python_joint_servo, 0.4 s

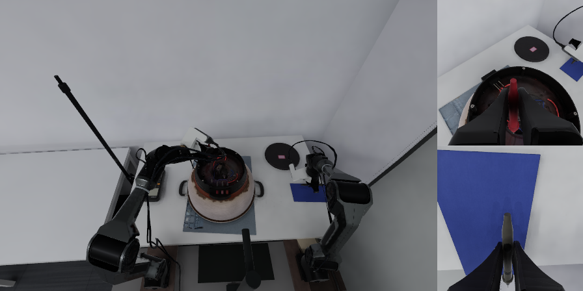R joints -9 107 -64 -15 50 -88, 333 -402 45, 4 -24 -97, 100 -3 5, 8. L joints -17 81 -77 -42 45 41, 353 82 318, 55 -64 -54, -70 -70 11, 10. Camera -122 44 891, 65 0 -76, -3 -100 -2
right.servo_j([-0.163, 1.863, -1.120, -0.269, 0.871, -1.544])
right.gripper.move(0.008)
left.servo_j([-0.300, 1.408, -1.348, -0.731, 0.793, 0.713])
left.gripper.move(0.010)

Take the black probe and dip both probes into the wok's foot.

right.servo_j([-0.161, 1.583, -1.046, -0.138, 0.836, -1.430])
right.gripper.move(0.000)
left.gripper.move(0.000)
